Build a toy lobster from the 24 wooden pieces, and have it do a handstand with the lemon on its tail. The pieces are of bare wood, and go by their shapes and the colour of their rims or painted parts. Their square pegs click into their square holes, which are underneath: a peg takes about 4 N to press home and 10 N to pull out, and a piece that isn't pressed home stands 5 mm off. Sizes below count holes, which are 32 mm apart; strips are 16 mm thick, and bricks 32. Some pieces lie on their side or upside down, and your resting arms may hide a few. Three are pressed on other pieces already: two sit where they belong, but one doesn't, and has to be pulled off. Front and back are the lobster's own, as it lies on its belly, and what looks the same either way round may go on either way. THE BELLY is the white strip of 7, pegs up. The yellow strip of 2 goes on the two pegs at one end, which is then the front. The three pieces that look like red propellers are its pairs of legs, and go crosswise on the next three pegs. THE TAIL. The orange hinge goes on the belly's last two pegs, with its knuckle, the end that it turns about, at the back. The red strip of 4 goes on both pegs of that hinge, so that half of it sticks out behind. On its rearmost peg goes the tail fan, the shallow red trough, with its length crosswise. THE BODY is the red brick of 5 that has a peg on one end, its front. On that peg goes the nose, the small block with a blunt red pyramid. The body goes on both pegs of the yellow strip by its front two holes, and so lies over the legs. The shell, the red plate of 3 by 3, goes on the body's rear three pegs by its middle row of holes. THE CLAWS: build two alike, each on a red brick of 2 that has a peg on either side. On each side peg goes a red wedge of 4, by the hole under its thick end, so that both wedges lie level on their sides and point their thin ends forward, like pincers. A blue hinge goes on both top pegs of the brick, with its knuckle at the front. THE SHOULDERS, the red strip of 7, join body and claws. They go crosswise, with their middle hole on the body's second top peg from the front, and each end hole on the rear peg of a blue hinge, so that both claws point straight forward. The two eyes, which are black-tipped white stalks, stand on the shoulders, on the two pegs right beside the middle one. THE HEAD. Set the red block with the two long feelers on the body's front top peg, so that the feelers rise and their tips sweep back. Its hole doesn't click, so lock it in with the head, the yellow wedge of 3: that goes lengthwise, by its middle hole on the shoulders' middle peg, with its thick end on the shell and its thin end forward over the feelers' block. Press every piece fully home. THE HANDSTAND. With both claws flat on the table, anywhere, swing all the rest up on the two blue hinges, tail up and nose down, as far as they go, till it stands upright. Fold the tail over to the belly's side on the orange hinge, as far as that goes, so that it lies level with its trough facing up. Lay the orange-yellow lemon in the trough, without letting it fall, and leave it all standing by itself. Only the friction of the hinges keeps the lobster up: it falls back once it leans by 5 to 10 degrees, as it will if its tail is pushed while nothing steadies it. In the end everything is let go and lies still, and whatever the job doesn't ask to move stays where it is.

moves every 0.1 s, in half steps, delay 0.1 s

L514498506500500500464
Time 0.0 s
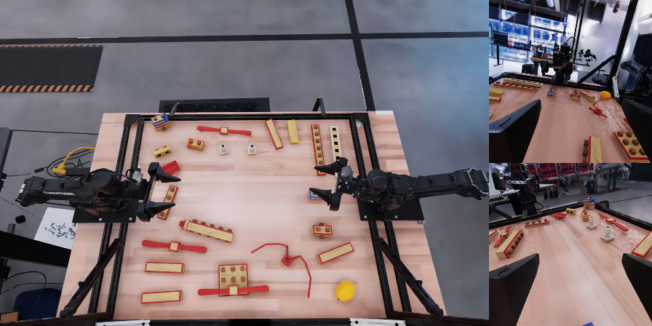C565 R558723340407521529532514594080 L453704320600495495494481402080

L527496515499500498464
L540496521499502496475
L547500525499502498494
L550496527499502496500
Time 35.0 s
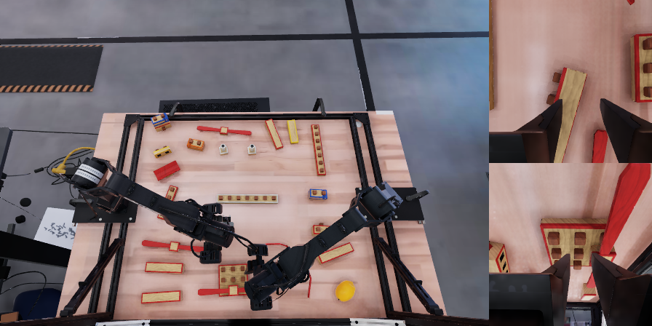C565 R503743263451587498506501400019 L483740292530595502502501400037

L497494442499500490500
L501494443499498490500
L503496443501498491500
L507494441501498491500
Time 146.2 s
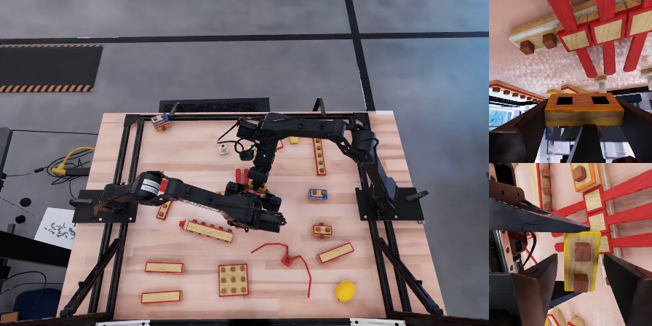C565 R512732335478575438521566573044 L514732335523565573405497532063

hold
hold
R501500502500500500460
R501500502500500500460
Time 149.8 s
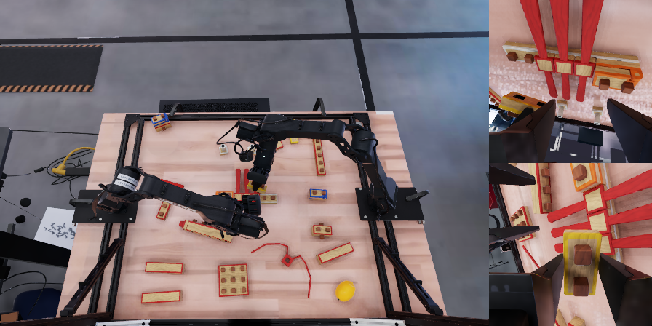C565 R512732334478576438521566572031 L495730323515582555402520497050

L482504495490490495500
L477504492487486491500
L472504492483482491500
L481502493488488493500
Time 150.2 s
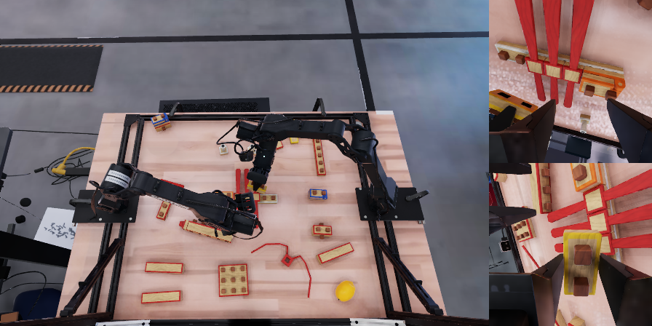C565 R512732334478576438521566572031 L491731322514586548404524486050

R502504499506498500490 L481504493489490493500
R506506498512496498490 L477506492487488491500
R510508497514494498490 L472508490483484491500
R508506498510496497490 L481504493488488493500
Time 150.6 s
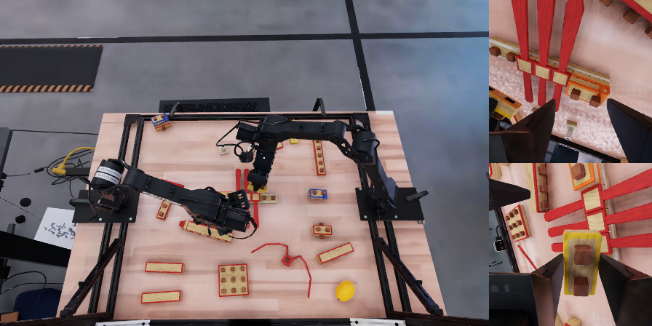C565 R513733334479579442520562576031 L486732321515590542407527476050

R508506498512494498490 L482502495490488495500
R510508497518492497490 L479504492487486491500
R514510498522492496490 L472506490483484491500
R510508497516494497490 L481504493488488493500
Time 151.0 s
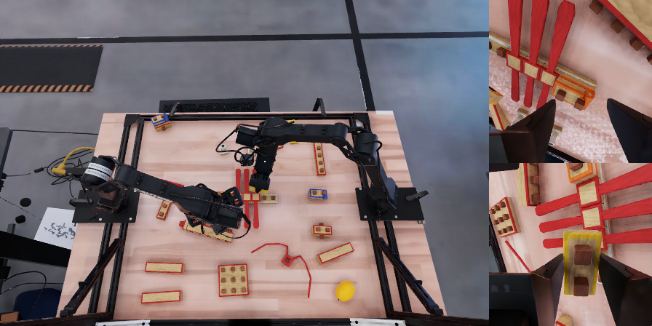C565 R515734334483584449518553583031 L482733319516592535411529464050

R510508497516494497490 L481502493490490495500
R510510499518492497490 L477504492488486493500
R514512498522492496490 L472506490484484490500
R510508499514494498490 L481504493488488493500
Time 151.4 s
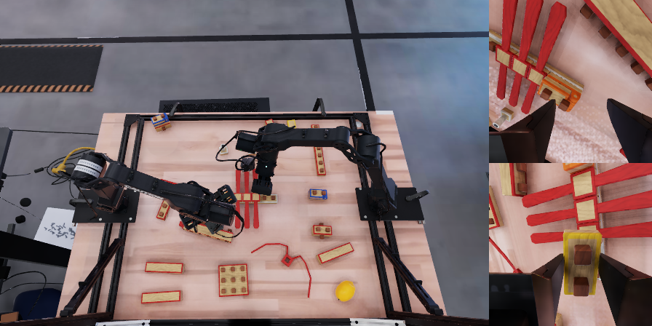C565 R517736333488590459514542590031 L477734318517594528416529454050

R510508497513494496490 L482504495488488493500
R512508498518494497490 L477504492487486491500
R514510498522492496490 L472506490484484490500
R511508501516494497490 L481504493489490493500
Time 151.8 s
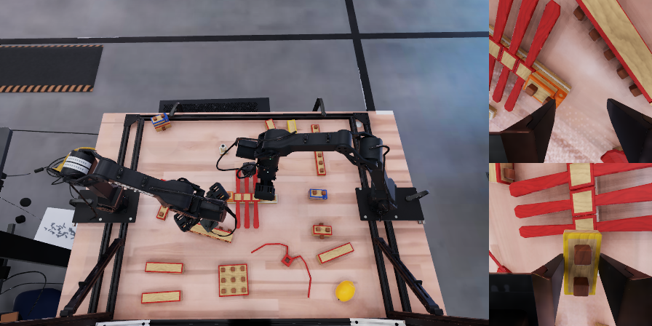C565 R519737333492595469510531594031 L473735317520596521423529443050

R508508498516494497490 L481504493488490495500
R512508498520494496490 L477504492486486494500
R514510498522492496490 L472504492483482491500
R510508499515494495490 L482502495489488493500
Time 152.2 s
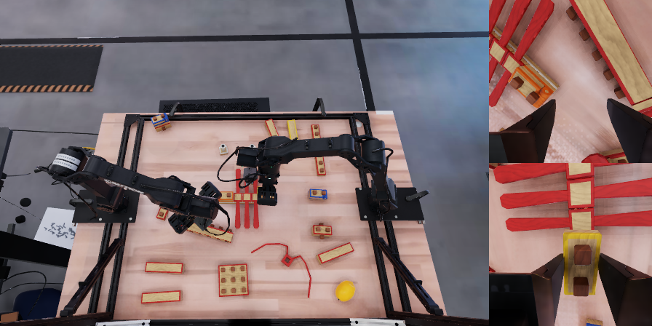C565 R521739333495598481506519598031 L468736315523596514429526434050

R508508500513494496490 L481504493489490493500
R510510499516494497490 L479504492487488491500
R512516498518494497490 L472506490483484491500
R508510498512496498490 L481504493488488495500
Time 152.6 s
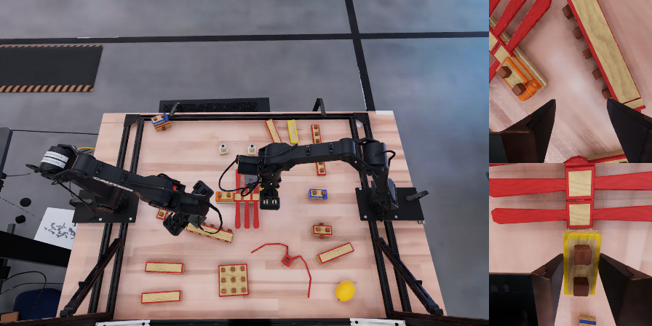C565 R523740332498600492501509600031 L464736314527596508437524426050

R504512499508496498490 L481504493490488495500
R502516501506498498490 L479504492487486491500
R504520501506498498490 L472506490483484491500
R504516501 L481504493488488493500
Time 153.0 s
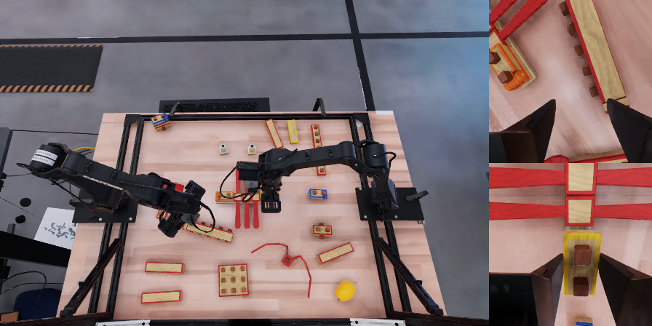C565 R524743332499600497499503600031 L460737312531595502446520418050

R502512499 L481502493488488493500
R500512500 L477504492487486491500
R502512499502498499490 L475504493485486492500
R502510499 L481504493488488493500
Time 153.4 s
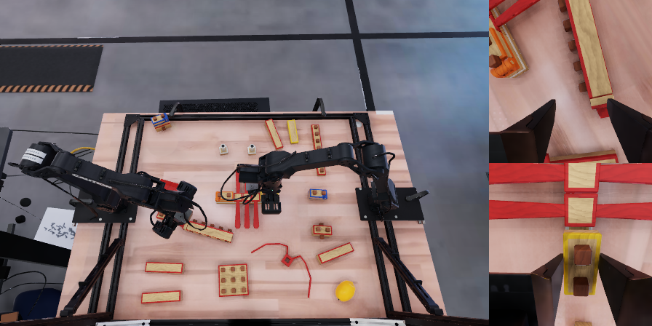C565 R524745332499600498499502600031 L455738311536593497455515412050

R502506499 L484504495490490495500
L483504493490490495500
L484504495490490495500
L486502494490490495500
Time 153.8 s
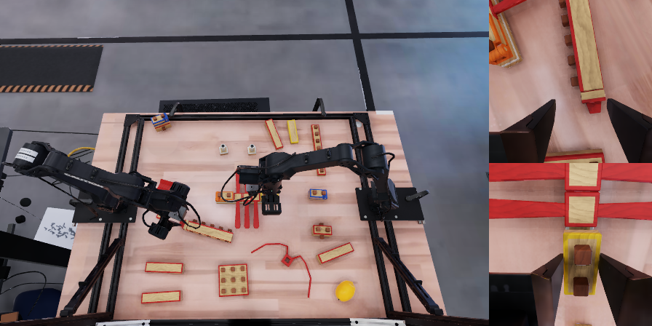C565 R524746332499600499498501600031 L452739310540591493462510408050

L486502496492492494500
L486504496493492496500
L491502499495494497500
L495504497
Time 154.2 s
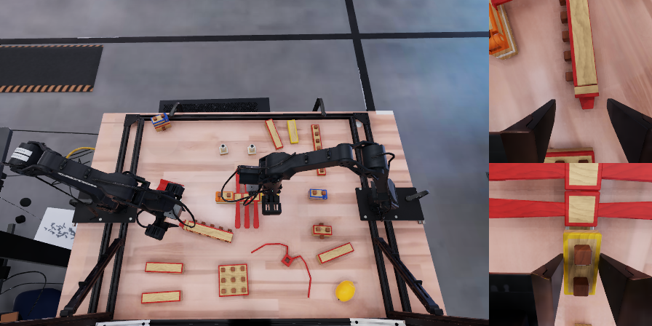C565 R524746332499600499498501600031 L449740309543590490468506406050

L495506497497498497500
L495506497495496497500
L495508497495494497500
L495506497495496497500
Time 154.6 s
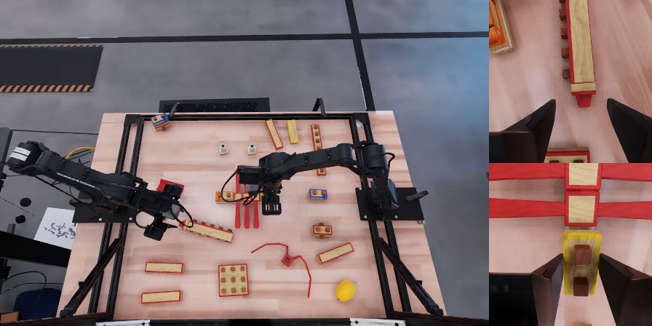C565 R524746332499600499498501600031 L448741309545589489470504405050

L495508497497496497500
L495506497495496497500
L498504499
L498506501
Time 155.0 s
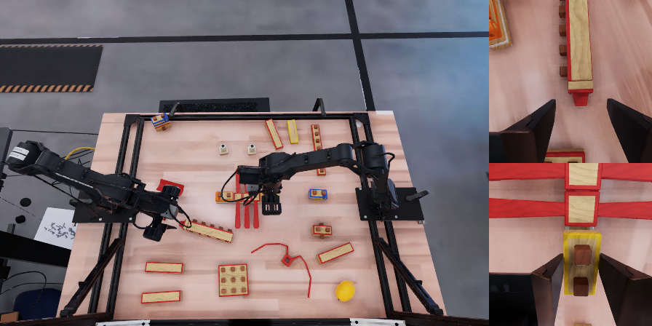C565 R524746332499600499498501600031 L447742308547588488473501404050

L499508498
L499508498499498498500
L499510498
L500506500
